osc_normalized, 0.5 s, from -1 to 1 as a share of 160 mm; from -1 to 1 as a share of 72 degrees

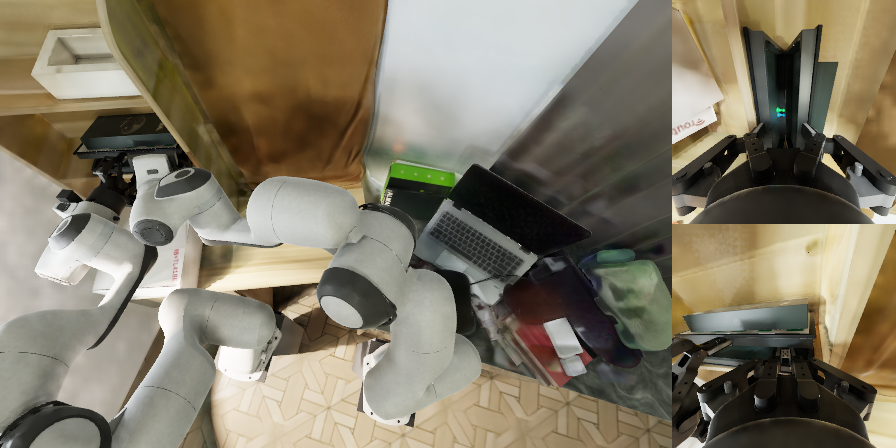R 344 511 361, 71 52 -47, 49 -85 -19, 12. L 306 600 358, 97 13 -20, 19 5 98, 59. Camera -3 -39 1055, 37 9 -92, 25 -97 1

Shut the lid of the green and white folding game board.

[0.001, 0.000, 0.001, 0.000, 0.000, 0.000, 1.00, 0.000, 0.000, 0.000, 0.000, 0.000, 0.000, -0.40]
